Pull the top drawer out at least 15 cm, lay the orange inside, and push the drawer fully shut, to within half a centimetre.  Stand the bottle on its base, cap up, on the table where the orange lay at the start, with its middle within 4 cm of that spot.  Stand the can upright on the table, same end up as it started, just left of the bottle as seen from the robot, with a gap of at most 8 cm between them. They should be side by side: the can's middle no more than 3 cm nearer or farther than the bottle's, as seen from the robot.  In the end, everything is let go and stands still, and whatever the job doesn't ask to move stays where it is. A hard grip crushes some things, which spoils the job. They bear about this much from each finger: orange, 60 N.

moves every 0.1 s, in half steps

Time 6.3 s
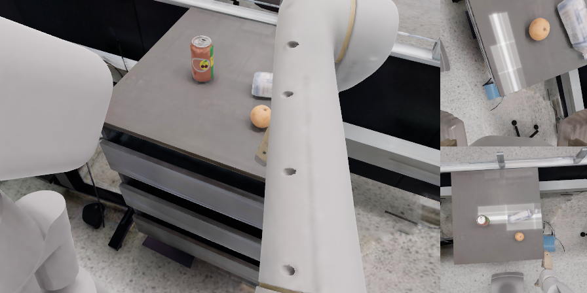C551 R533617356505595532438528427177e491583254

R496508497e497500495
R488528486499496498500e486498480
R478558471496494497500e469496462
R467580452496492497500e452496446
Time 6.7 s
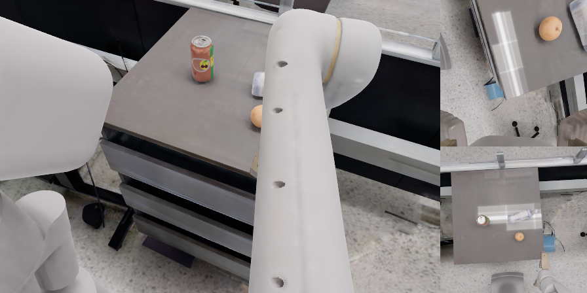C551 R529626353505595531441528424177e488582249

R458598438496490496500e438496435
R452614423495492494500e423496431
R452626410492494493500e413496434
R456628399490496494500e409496443
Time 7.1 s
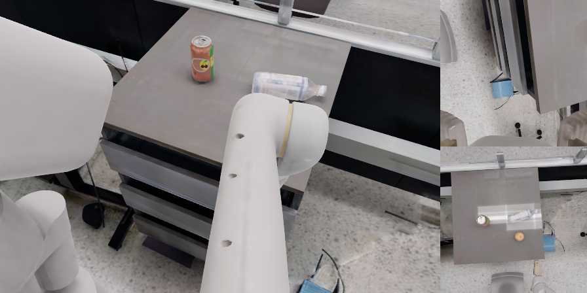C551 R519651339506596527448526419177e474581238

R457620401490496494500e411496453
R464604406490498494500e421496464
R471578425493500495500e438498475
R483544453e459498485
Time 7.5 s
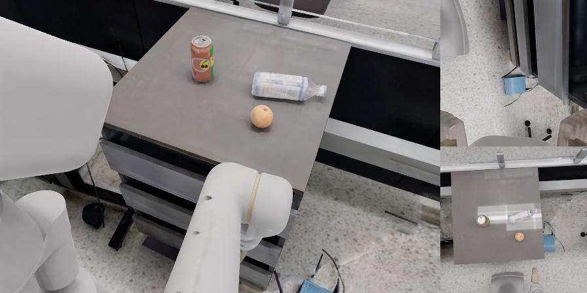C551 R512670323509597522450523416177e461581232

R493514481e481500494
R497502495
hold
hold
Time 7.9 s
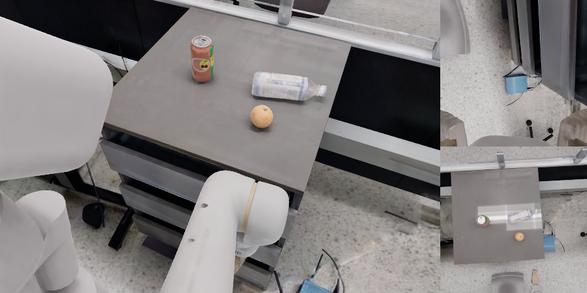C551 R512672322509597522450523416177e461581232

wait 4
R502532513495496498500e530500514
R497600539488490495500e584502547
R482656563487482496500e627508579
R469638554491478500500e610510576
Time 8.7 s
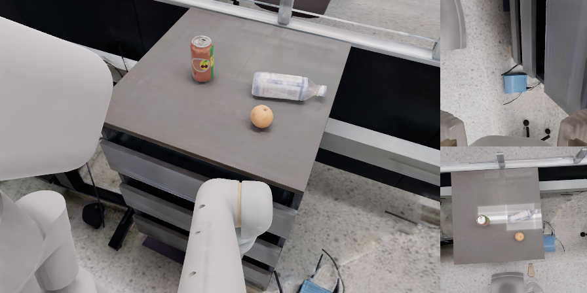C551 R511691329512598518457521412177e472581239

R476568528495486503500e556508544
R492520506
R503506496
R503504496
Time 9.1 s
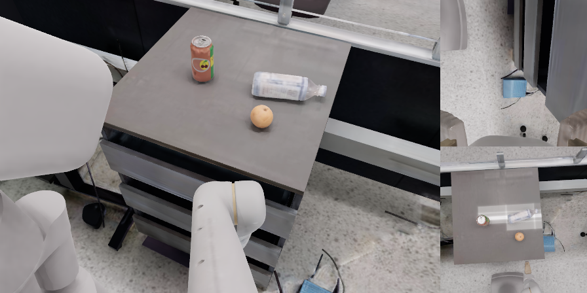C551 R509696332511598517460520411177e478582243

R502504499
R500504500
R500504500
hold
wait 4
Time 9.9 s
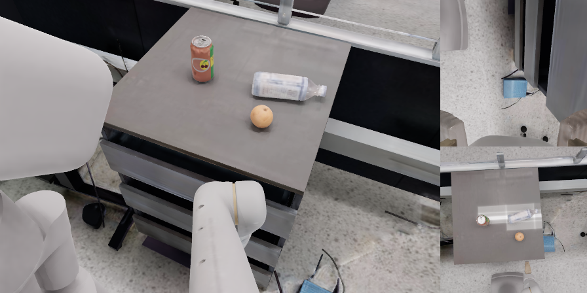C551 R509696332511598516460519410177e480582244

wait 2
R512504528498500501500
R523508554494500501500
R524512569493498504500
R514510545
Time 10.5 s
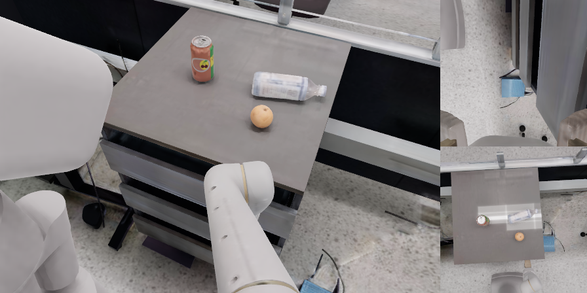C551 R513697341510599513460516410177e489584252

R512528537
R519544542
R517556552
R509540536
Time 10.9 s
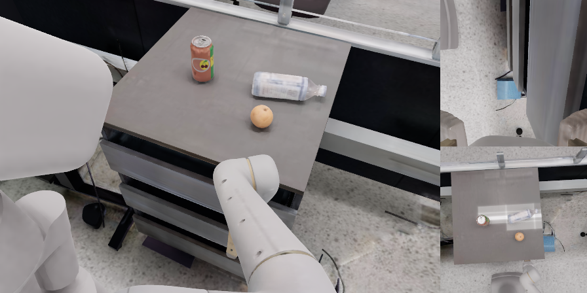C551 R517705349510599513460516410177e497586260

R489520488
R477504449
R476496429
R483496439
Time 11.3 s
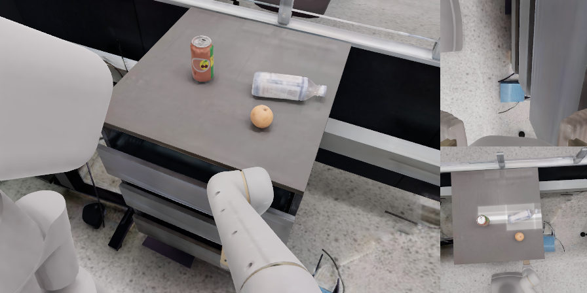C551 R512706341509599513460516410177e494585256

R483498439
R478498435
R474498421
R481498440
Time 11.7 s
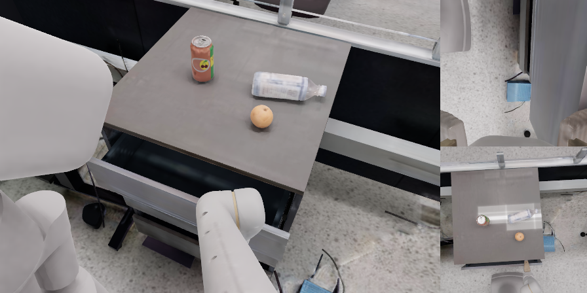C551 R508706330509599513460516410177e484583248

R481498440
R478500435
R474500421
R483500439
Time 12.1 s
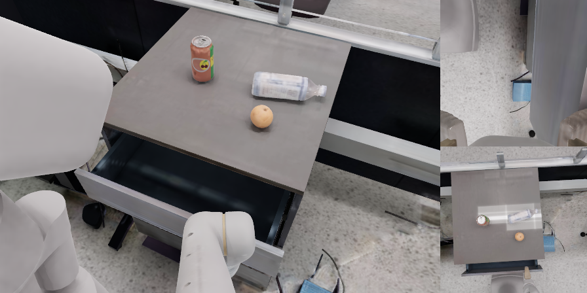C551 R503706319509599514460516410177e472581240

R483500439
R477500433
R474500421
R483500439
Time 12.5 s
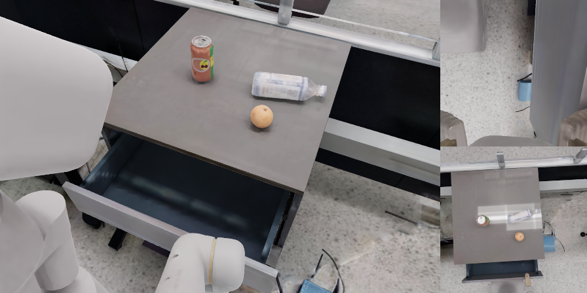C551 R498706307509599514460516410177e458580234

R496450471
R504402496
R507424510
R504472504
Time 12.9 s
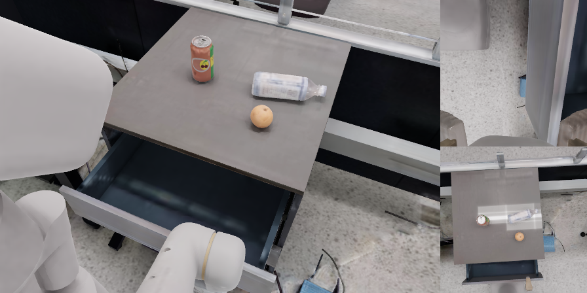C551 R498694306509599512460515410177e448581229

R501496497
R501496497
R502496499
R502496499
R502498499
R502498499
R502498499
R502496499
R502496499
hold
R504492507502504499500e502500499
R511478530505510502500e515500499
R515458560511518504500e537500502
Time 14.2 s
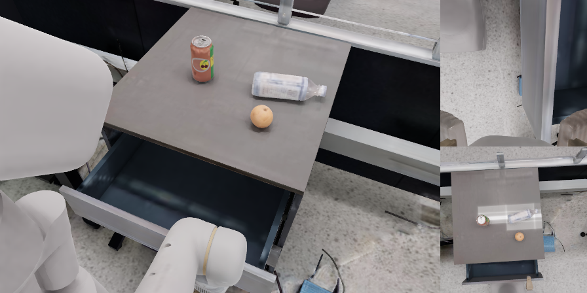C551 R499691309510598515454518413177e450581229

R517444583513526509500e556502505
R519434596514530511500e566502511
R519434596514530511500e567500518
R515438587514528511500e561502519
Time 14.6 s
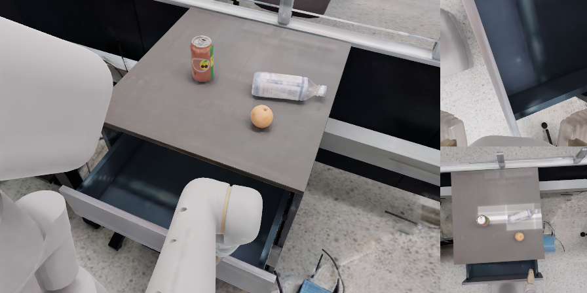C551 R504677327508597523433522429177e460581231

R511450571511522508500e551502517
R506470546505512506500e535500516
R500490522e519500511
R500500504
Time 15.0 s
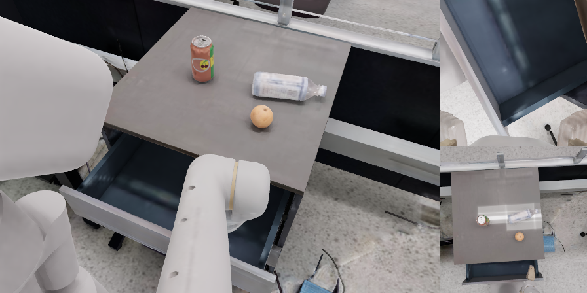C551 R505671335506596526427522435177e466581233

hold
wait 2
R501500506e507500505
R508492521502506504500e519500511
R517480543505516506500e534500519
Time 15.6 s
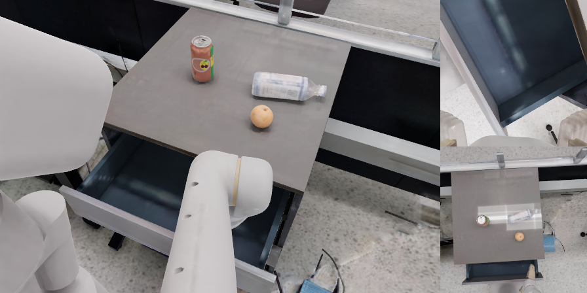C551 R506670337506596527424522439177e469581235

R523470563509522509500e550500528
R527464580510528511500e561502541
R532460594509532513500e567502553
R533458605510534515500e571502565
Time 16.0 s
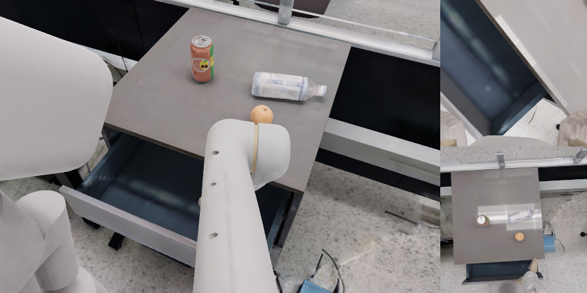C551 R513661353505594533410519460177e480581242

R535458610510538515500e570504572
R534458615510538515500e565504579
R528458618510538515500e559504585
R526462613508538516500e550504587
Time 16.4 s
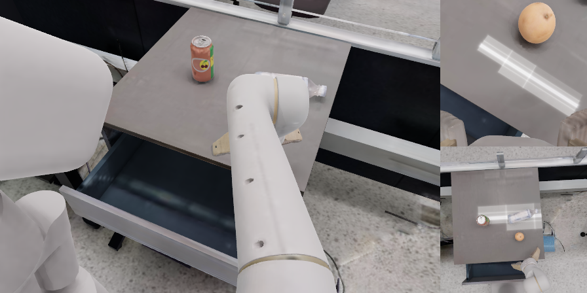C551 R521651375506592538401510491177e491582257

R522468605507534514500e540504583
R518474594505530511500e532504576
R511480580505526509500e522504565
R506486560505520506500e514504549
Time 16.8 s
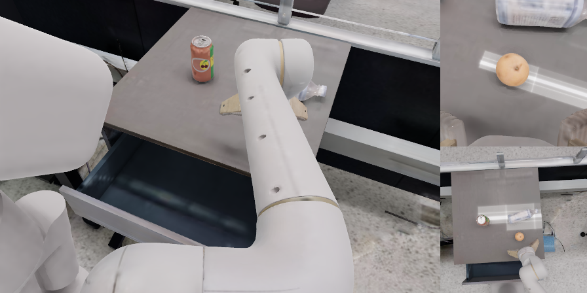C551 R525645392507591541401502514177e497583270

R503492537502510504500e508502529
R502498517e504502516
R501502506
hold
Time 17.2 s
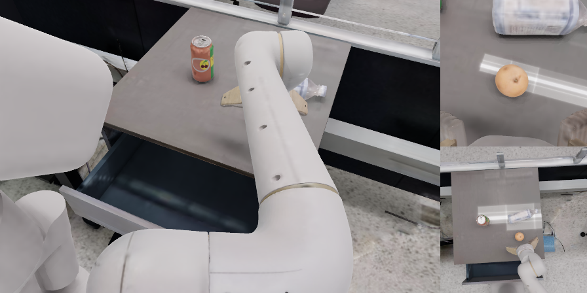C551 R526644396508591541401501516177e498583274

hold
hold
R500528513500500500460
R504556525500500500460
R504572529500500500460
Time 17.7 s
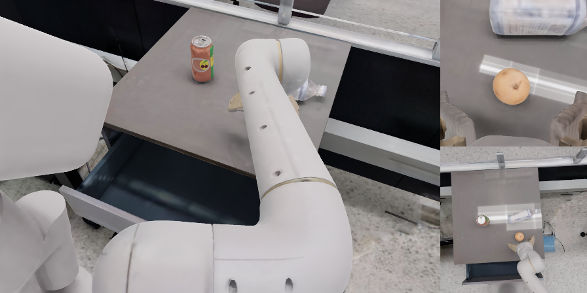C551 R526651399508590542401501517138e499584276

R502554521500500500460
R503542514498500501460
R503536514498500501476
R502526508499500498460
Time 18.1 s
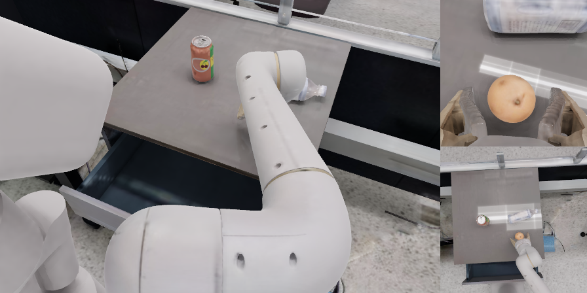C551 R527659402508591541401501517087e500584280

R501510502499500498460
R498500501500500500460
R498500501500500500460
R500500500500500500460
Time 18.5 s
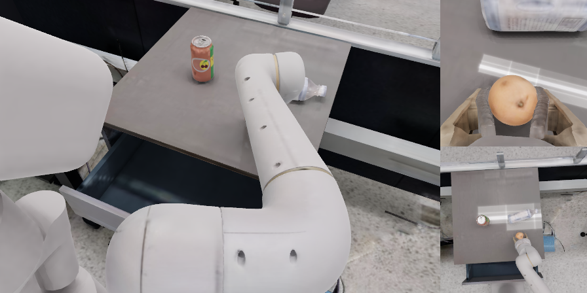C551 R527660402508591541401501517050e501585281

R500500500500498500460
R500500500500498500460
R500500500500500500460
R495466487
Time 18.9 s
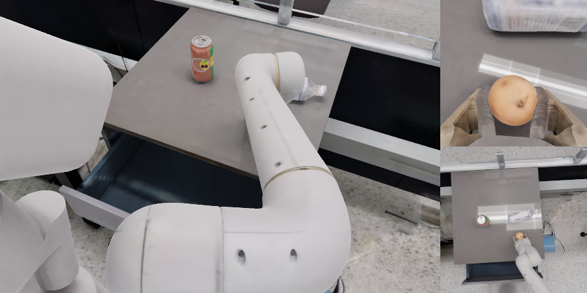C551 R527660402508591540401501516050e500584281

R489434474
R492442484
R496472496
R497492499
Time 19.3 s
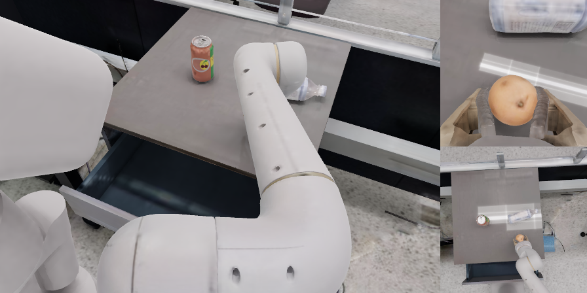C551 R526653399508591540401501517050e499584278

R497492499
R500492500
R500492500
R500494500
R500494500
R498494501
R500494500
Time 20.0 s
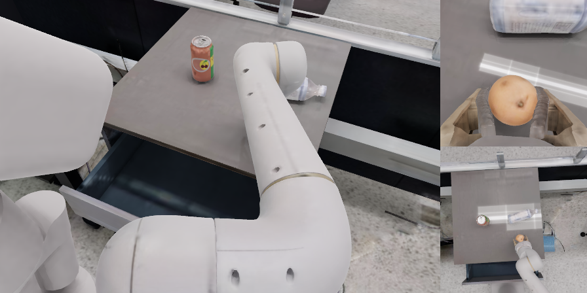C551 R526652399508591541401501517050e499584277

hold
hold
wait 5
R489498465499502503490e491496469
R461496383493510508490e466490398
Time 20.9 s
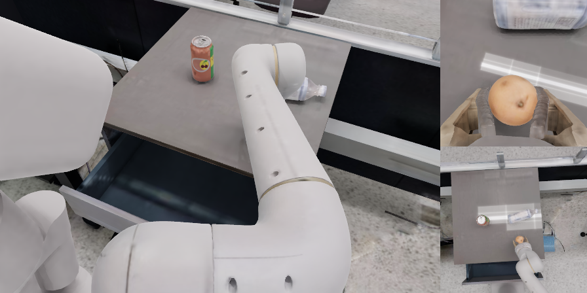C551 R523653394506592539402499518050e496583271

R434494289487518509490e426488322
R418498241484522504490e385494285
R426508253483526497490e365504304
R454512328487522496490e391508369
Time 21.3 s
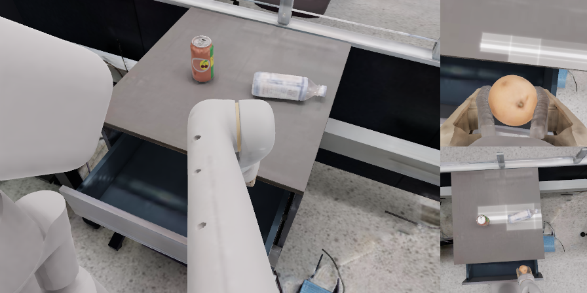C551 R507655349508596527405499532050e479582239

R483502426496510496490e446506442
R497500481
hold
hold
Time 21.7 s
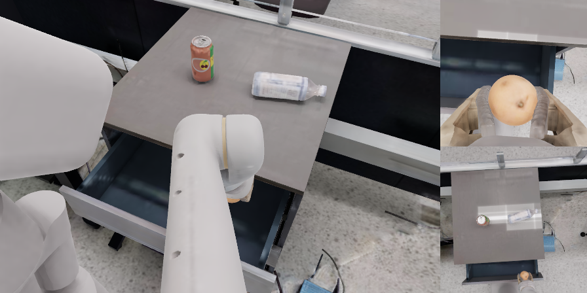C551 R506655344510596526406500534050e474583234

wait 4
R512526505497504499490e506496512
R531592518494510496490e525492546
R545674522489514496490e553490583
R537728511487510500490e577496607
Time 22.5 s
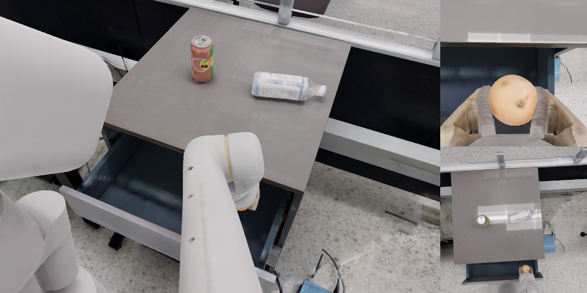C551 R513677348515596523409505541050e479582242

R512736492488504506490e586508609
R484704481490498512490e581518594
R476632483494494510490e558522562
R490566480496502509490e531516522
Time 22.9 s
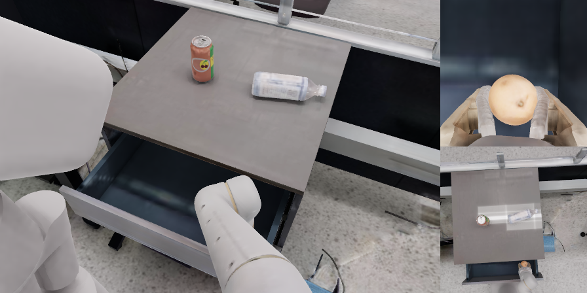C551 R511709346511598519408502540050e491583257

R503524487496504504490
R500506500
R499504498
R499504498
R499504498
R499504498
R499504498
hold
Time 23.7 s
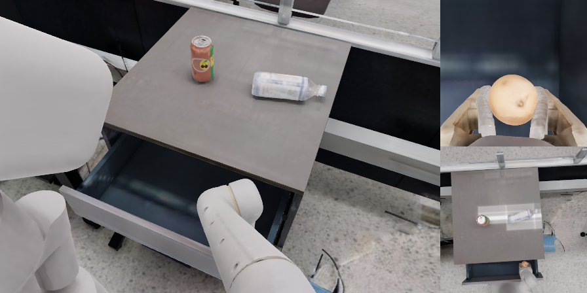C551 R511711345510598518409502541050e493584258

hold
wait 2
R500512500
R500522500
R498526501
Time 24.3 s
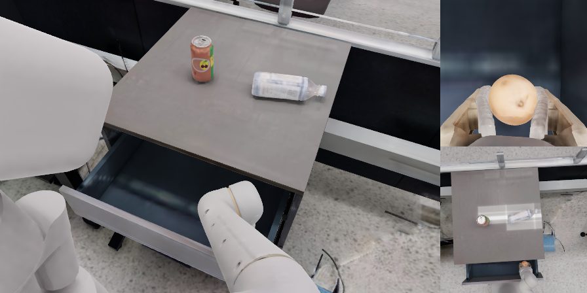C551 R511713345510598518409502542050e494585259

R498520501
R498516501
R498514501
R498512501
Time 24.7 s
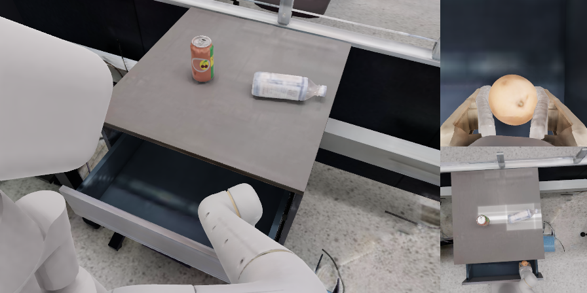C551 R511716345510598518409501541050e496585261

R498512501
R498512501
R498512501
R498506501
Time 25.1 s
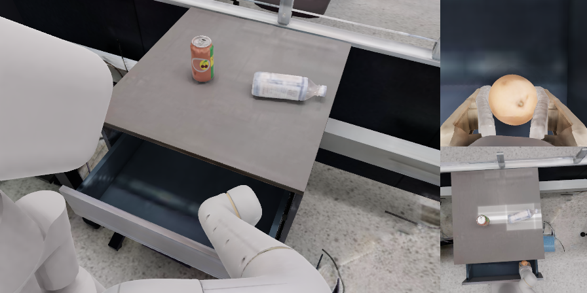C551 R511718345510598518409501541050e497586263

hold
hold
hold
R500502500500500500537
R500502500500500500537
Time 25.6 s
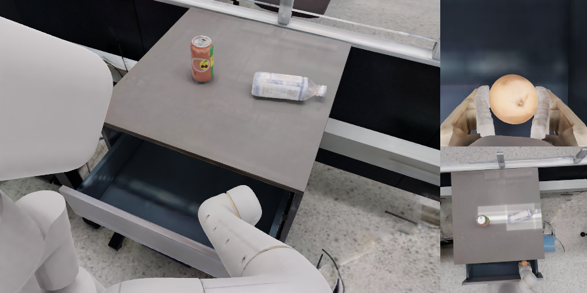C551 R511718345510598518409501541065e497586263

R500500500500500500530
R500500500500500500510
hold
hold
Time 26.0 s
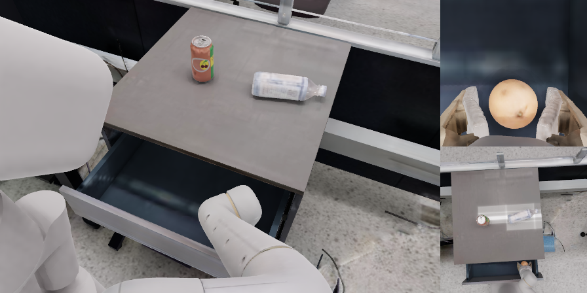C551 R511718345510598518409501541085e496585262

hold
R493454481
R484410463
R488378459
